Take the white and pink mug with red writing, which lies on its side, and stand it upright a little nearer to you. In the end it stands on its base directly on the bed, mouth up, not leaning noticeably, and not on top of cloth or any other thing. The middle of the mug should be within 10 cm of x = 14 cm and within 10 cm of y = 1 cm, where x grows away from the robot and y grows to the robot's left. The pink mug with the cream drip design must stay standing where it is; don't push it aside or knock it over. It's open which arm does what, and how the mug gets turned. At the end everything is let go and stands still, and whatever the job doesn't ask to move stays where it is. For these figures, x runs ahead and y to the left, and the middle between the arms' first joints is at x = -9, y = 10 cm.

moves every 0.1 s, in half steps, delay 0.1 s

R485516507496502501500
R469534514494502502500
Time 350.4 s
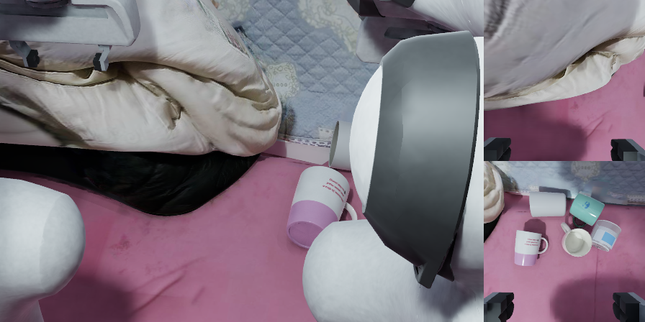C545 R558646424499600501599501483078e539560310 L443647440502600497599498488078e425558328

R451556523489504503500
R438574531484506503500
R437582534482508503500
R438586537480510504500
R439586541478510504500
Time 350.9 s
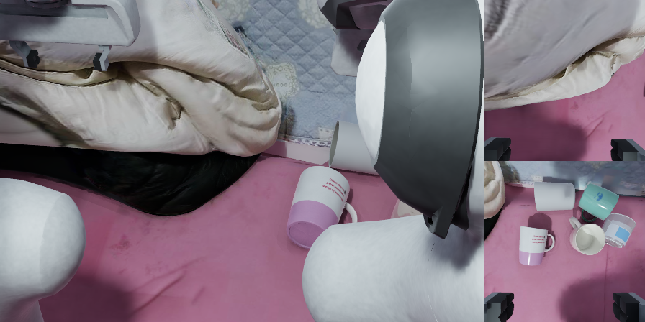C545 R550654426498600495598501481078e541557319 L443647440502600497599498488078e425558328

R444582542478510504500
R444584544478510504500
R444588544477510507500
R448584543479510506500
R448590541477510507500
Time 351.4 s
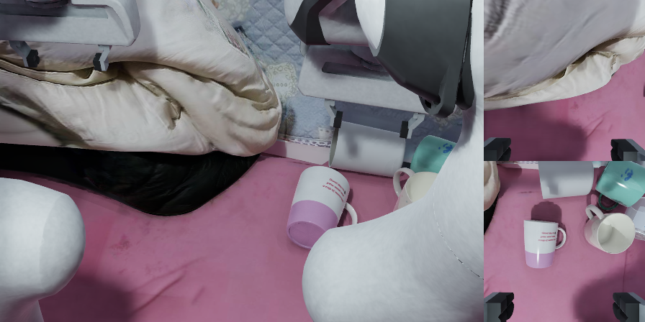C545 R541668430495598483597501477078e542553338 L443647440502600497599498488078e425558328

R449594538476512505500
R450592536478512504500
R453592531480510504500
R458588527483510505500
R463578522485508505500
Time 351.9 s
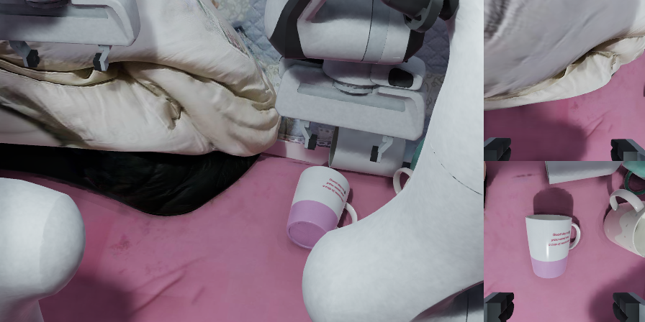C545 R533684434491595470596500472078e543555361 L443647440502600497599498488078e425558328

R468568520487508504500
R472556517490506503500
R477546513494506502500
R480538510
R481532508
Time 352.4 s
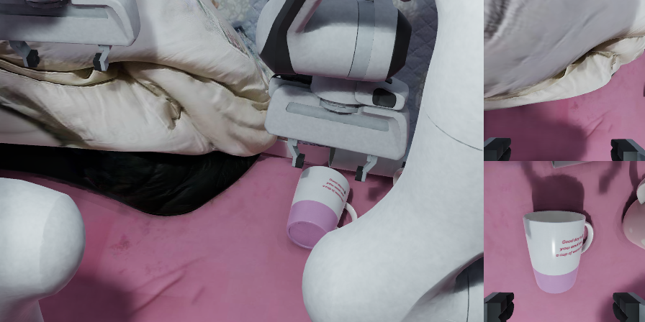C545 R530693435489593464595500470078e543558372 L443647440502600497599498488078e425558328

R483530507
R483528505
R483528505
R485528505
R485522505
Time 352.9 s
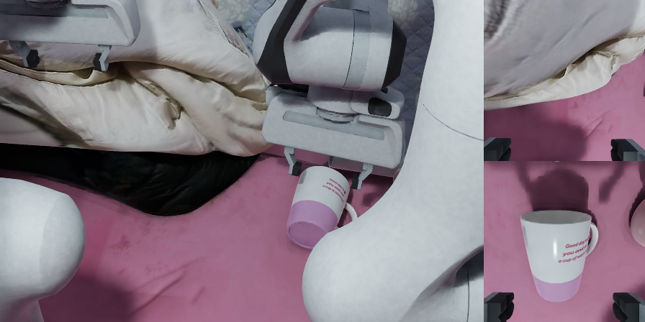C545 R529696435489593464595500469078e543559375 L443647440502600497599498488078e425558328

R487518504
R487512506
R487510506
R487510506
R487510506
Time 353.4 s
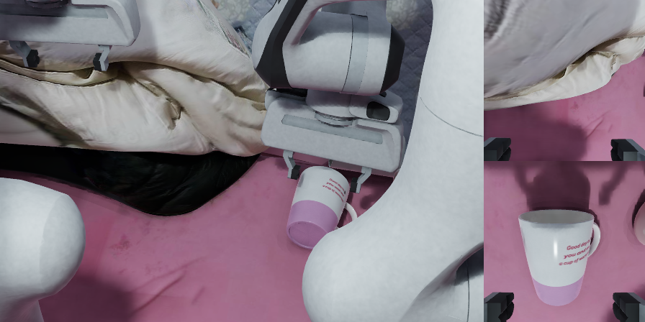C545 R529698434489593464595500469078e543559377 L443647440502600497599498488078e425558328

R491508505
R493506504
R497504505
hold
hold
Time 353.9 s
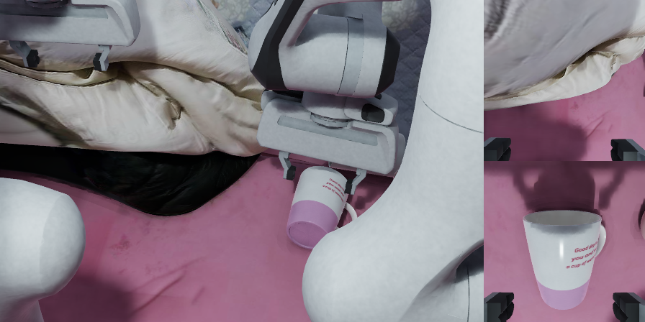C545 R527699435488593464595500468078e542560378 L443647440502600497599498488078e425558328

hold
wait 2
R499520490
R495536485498498501500
R494544481
R494548479
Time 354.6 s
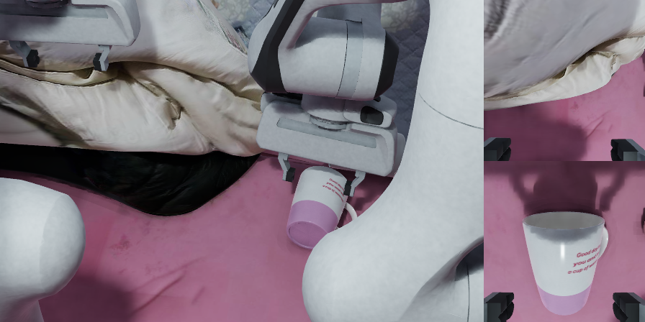C545 R527701435488593464595500468078e542561380 L443647440502600497599498488078e425558328

R494542479
R496536480
R496528480
R499522482
R499516484
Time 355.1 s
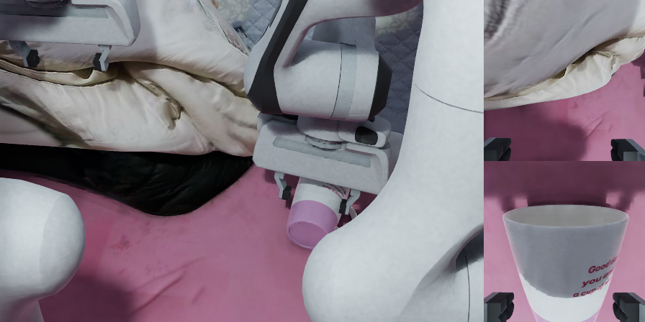C545 R526708433488592463595499468078e542564385 L443647440502600497599498488078e425558328

R499514484
R499516484
R499516484
R500512485
R500506487
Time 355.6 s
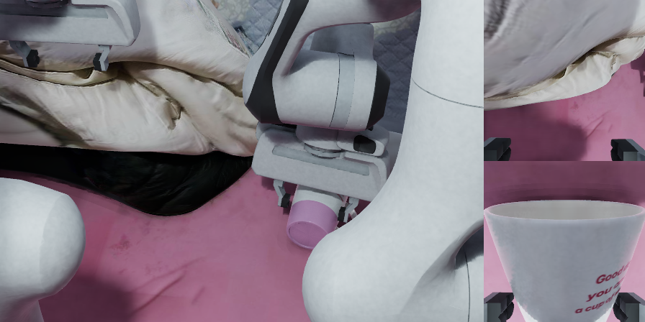C545 R526711432488592463595499468078e542565387 L443647440502600497599498488078e425558328

R501502489
R501500489
R499500490
R500498492
R501496496
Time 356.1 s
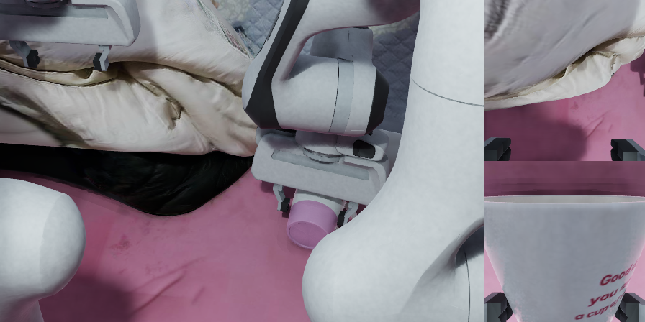C545 R525712431488592463595499468078e542565388 L443647440502600497599498488078e425558328

R502496499
R502494499
R502494499
R502496499
R502496499
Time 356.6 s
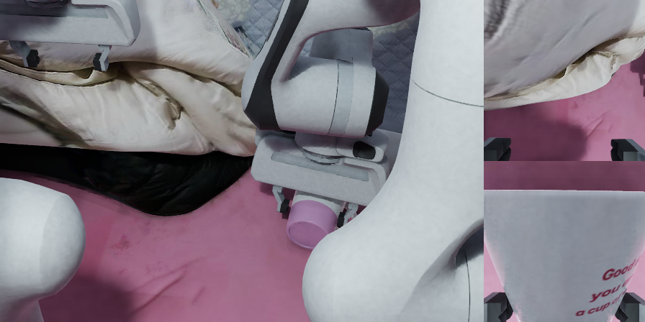C545 R525712430488592463595500469078e542565387 L443647440502600497599498488078e425558328

hold
hold
hold
R502502499498500501495
R502502499498500501495
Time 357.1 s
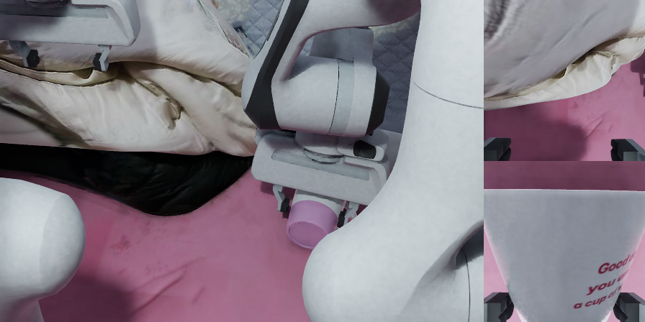C545 R525711430488592464595500469076e542565387 L443647440502600497599498488078e425558328

R502502499498500501493
R502502499498500501493
R502502499498500501495
R501502502498500501495
R501502502500502500506
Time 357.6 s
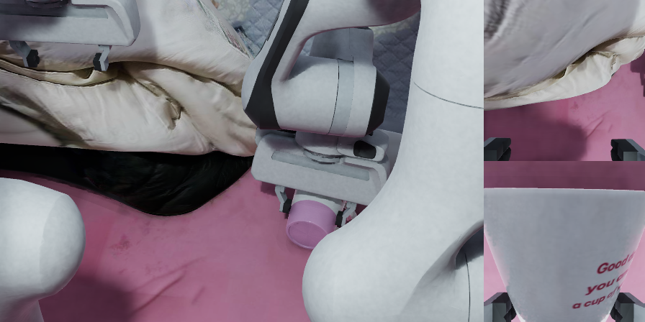C545 R525711430488592464595500469071e542565386 L443647440502600497599498488078e425558328

R501502502
R502502501
R502502501
R496486495502496501500
R492472488506494505500
R485464479516484510500
R482460474524474516500
R481462470531466520500
R484466469535464521500
R486472469535462521500
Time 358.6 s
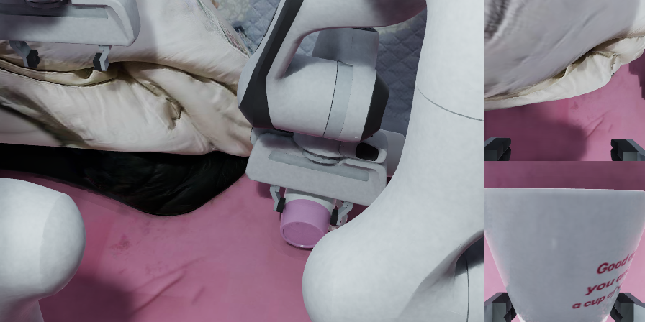C545 R522708428483594470597512481071e542562381 L443647440502600497599498488078e425558328

R489478470535462519500
R489482472535462519500
R490486474535462521500
R492488475537464520500
R493490477537464520500
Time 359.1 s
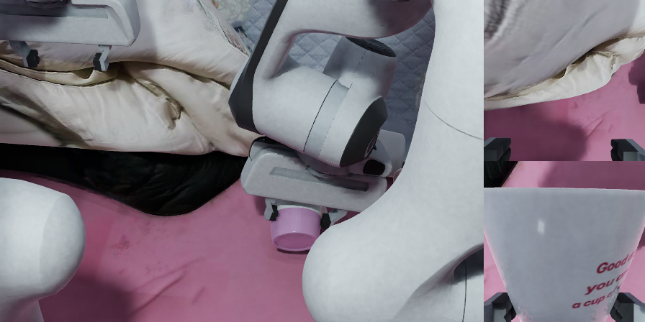C545 R519706423472595484595530507071e540558374 L443647440502600497599498488078e425558328

R496492478539464519500
R494492481539464519500
R495494483539466518500
R495496483539466518500
R493496483539468519500
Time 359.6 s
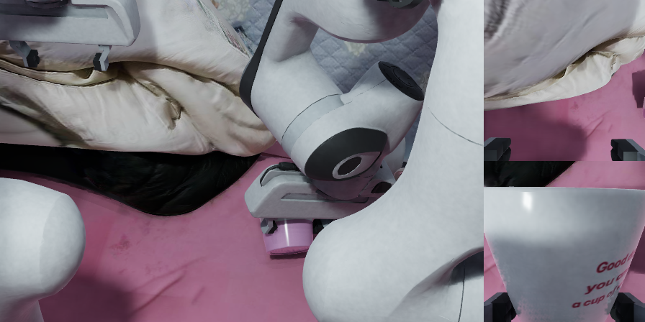C545 R517705419458591499585540534071e540558372 L443647440502600497599498488078e425558328

R490496482538468522500
R489498484538468522500
R489498484540468521500
R489500484540468521500
R490502482539468524500
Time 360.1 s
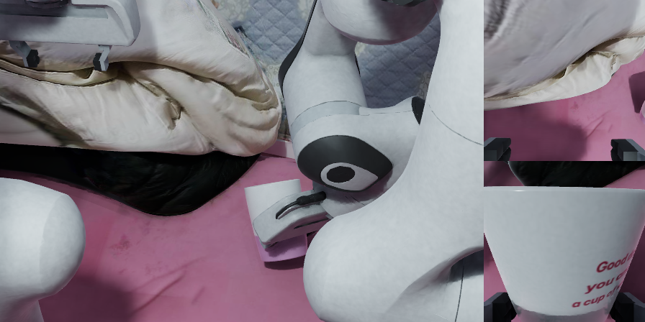C545 R514706416445583511571539559071e541558372 L443647440502600497599498488078e425558328

R493504483539470524500
R493506483539470524500
R492510481538470522500
R490512480538470522500
R488514481537470524500
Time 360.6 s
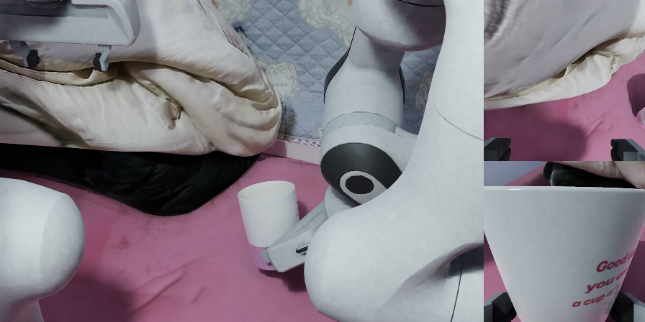C545 R512706414431570518551530580071e545559374 L443647440502600497599498488078e425558328

R488516481537470524500
R489518478537470524500
R489520478534468523500
R492518481524476518500
R492518486522476516500
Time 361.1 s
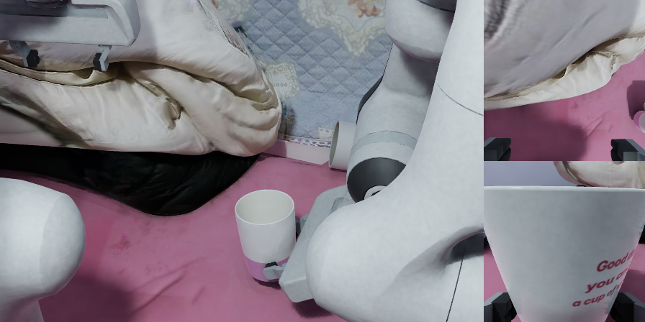C545 R511707410419555520533515593071e551562382 L443647440502600497599498488078e425558328

R489518491522474518500
R489516493522476516500
R490518495519478515500
R491520492517480516500
R492516494510484512500
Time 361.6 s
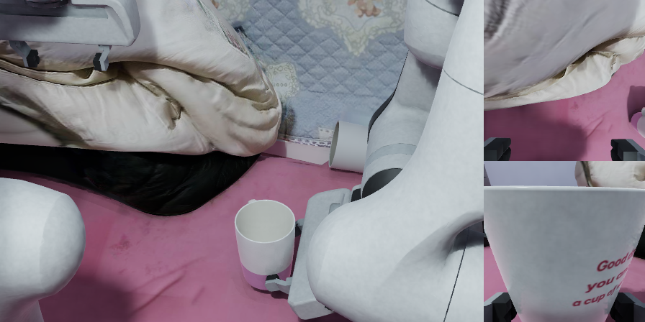C545 R509709409413546516520503598071e556567388 L443647440502600497599498488078e425558328

R494514495505490509500
R497510497502492506500
R497506497502494506500
R498504499499494504500
R498502499499496504500
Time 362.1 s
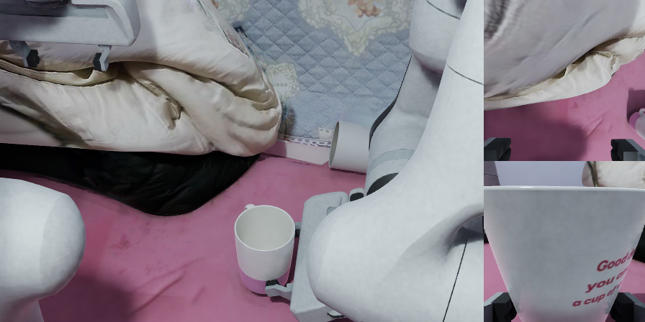C545 R509710408411543514516500599071e559570392 L443647440502600497599498488078e425558328

R499504498
hold
hold
hold
hold
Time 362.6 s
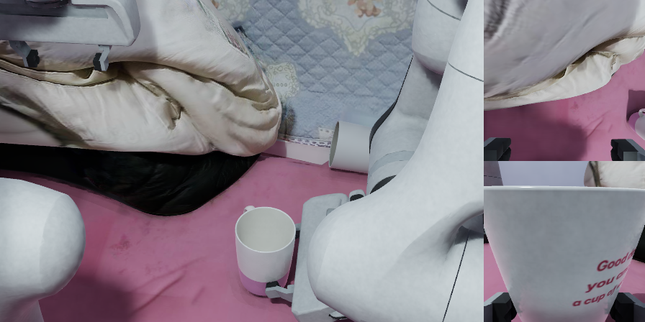C545 R509711408410542513515500599071e560571393 L443647440502600497599498488078e425558328

hold
R500502500
R501508502
R501514502
R500520500
R500518500
R499522498
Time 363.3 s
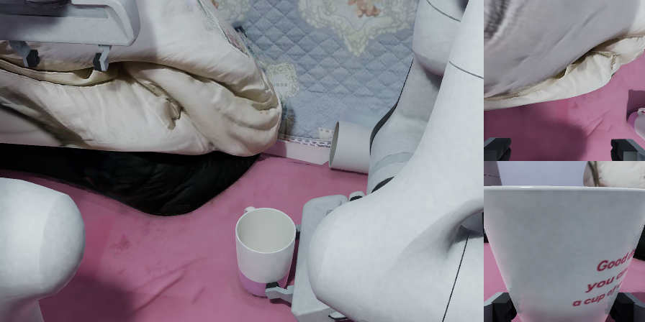C545 R509712408410541513515501599071e560572394 L443647440502600497599498488078e425558328

R499522498
R499520498
R500522500
R500522500
R500500500500500500500
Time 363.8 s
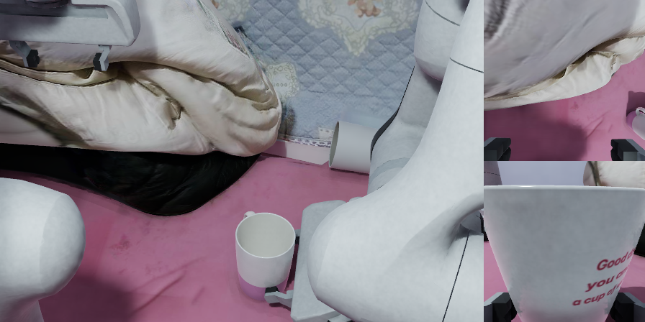C545 R509714408409540513515501599071e562574397 L443647440502600497599498488078e425558328

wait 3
R500500500500500500514
R500500500500500500507
R500500500500500500506
hold
hold
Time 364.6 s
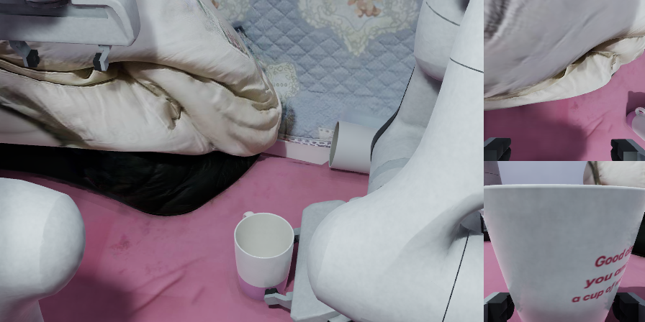C545 R509714408409540513515501599077e562574397 L443647440502600497599498488078e425558328

hold
R512496498
R522490497
R542474494
R557456493
R558424493
R555396490
